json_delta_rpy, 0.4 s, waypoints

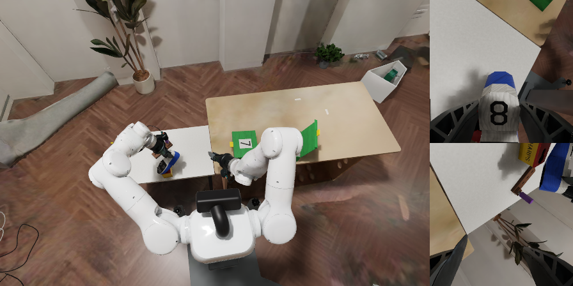R 415 -7 195, 68 50 -53, -6 76 65, 64. L 449 238 165, -2 -43 -90, -82 -51 26, 44. Camera -127 11 1316, 48 -2 -88, -8 -100 -2

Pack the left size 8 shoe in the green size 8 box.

{"right": {"position": {"x": -0.9, "y": 0.2, "z": -0.7}, "rotation": {"roll": -0.1, "pitch": -0.1, "yaw": 0.0}, "grip": 0.82}, "left": {"position": {"x": 34.1, "y": -145.9, "z": 14.8}, "rotation": {"roll": -11.0, "pitch": 16.3, "yaw": 15.6}, "grip": 0.00}}
